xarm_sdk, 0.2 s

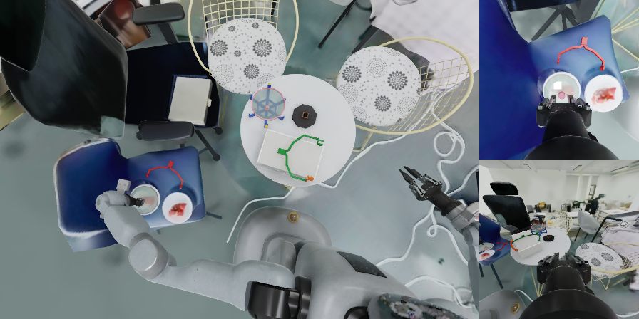R 415 -238 199, 62 60 -50, 70 -72 0, 21. L 78 797 -152, -1 1 -100, 3 -100 -1, 37. Camera 221 327 1141, 12 2 -99, 20 -98 0
right.set_servo_cartesian([415.3, -238.0, 199.0, -179.9, -59.9, 44.0])
right.set_gripper_position(174)
left.set_servo_cartesian([78.1, 796.7, -152.0, -179.4, 0.4, 1.7])
left.set_gripper_position(311)

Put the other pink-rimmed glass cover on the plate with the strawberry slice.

right.set_servo_cartesian([415.3, -238.0, 199.0, -179.8, -59.9, 43.9])
right.set_gripper_position(180)
left.set_servo_cartesian([78.0, 796.2, -121.0, -179.5, 0.4, 1.5])
left.set_gripper_position(361)
